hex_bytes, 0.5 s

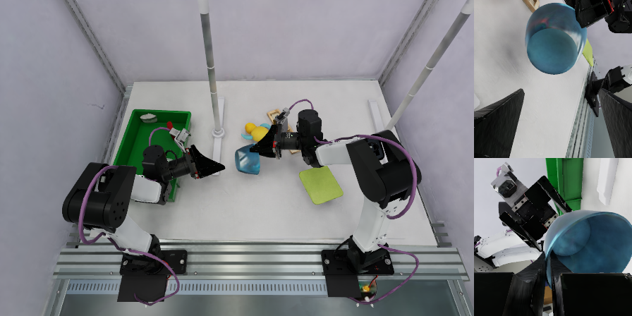R 25 711 442, -97 19 16, 17 98 -11, 3. L -88 730 393, 91 8 40, 27 -85 -45, 85. Camera 847, -3 87 50, 100 4 0

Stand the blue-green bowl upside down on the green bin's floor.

7D27E583885A80281EFFF8037F68028098057FD013
